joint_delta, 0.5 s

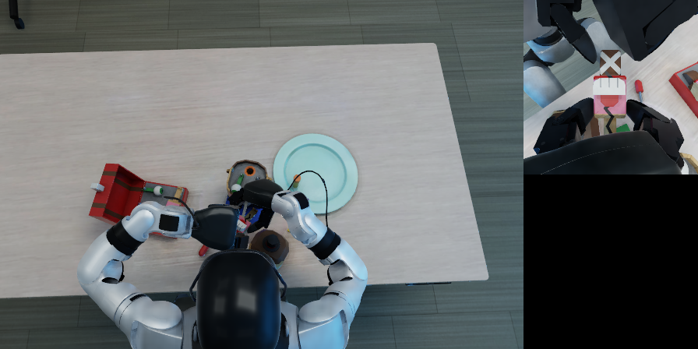R joints -43 -37 31 -15 -10 26 42, 235 4 160, -57 42 -71, 61 79 -2, 33, tips -10 62 131, -11 102 129, -47 40 57. L joints -56 56 -32 -20 35 -53 -7, 205 36 213, 26 -16 -95, -43 -90 3, 42, tips 5 58 124, 5 109 130, 45 46 56. Camera 28 -32 1064, 34 -1 -94, -1 -100 1

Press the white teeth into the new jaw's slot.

R500500500500500500500467i500500500 L442440466551564437520506t500500500i500500500
